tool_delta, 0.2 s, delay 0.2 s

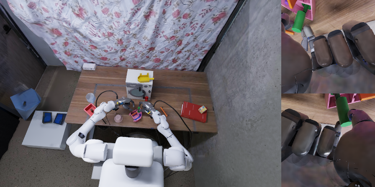R 12 1304 617, -49 87 5, -12 -1 -99, 18, tips -59 -148 230, -61 -178 229, -25 -141 141, -5 -144 132, 11 -151 128. L -48 1281 605, 47 83 -32, 22 24 95, 29, tips -70 144 216, -71 185 220, -35 149 125, -21 153 116, -2 162 108. Camera 1383, 2 86 52, 100 -2 0

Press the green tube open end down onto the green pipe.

R502497504506500497482t500500500 L500500500500500500503t500500500i500500500m500500500
